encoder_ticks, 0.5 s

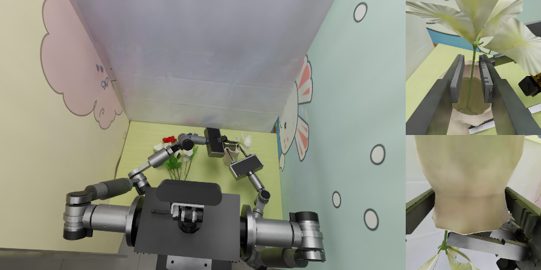R joints 87 -112 -64 -86 71 52 78, 463 -174 188, 86 49 -17, -49 87 0, 62. L joints -118 -109 139 -67 -47 42 36, 469 -183 224, 17 -90 -41, -97 -23 9, 16. Camera -89 -34 1335, 48 3 -88, 8 -100 1
3041,775,1317,1066,2854,2634,2937,62,702,804,3629,1291,1511,2527,2452,16

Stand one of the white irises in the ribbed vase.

3041,775,1317,1066,2854,2634,2937,21,745,865,3651,1058,1707,2697,2143,16
